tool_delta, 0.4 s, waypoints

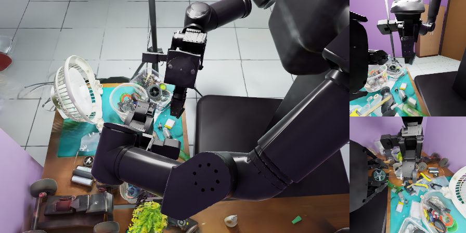R 7 710 462, -17 74 -65, 14 68 72, 38. L -71 707 479, 26 31 92, -11 95 -29, 1. Camera 889, 0 85 53, 100 0 0

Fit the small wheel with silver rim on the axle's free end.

R516502502500500500462 L500500500500500500499
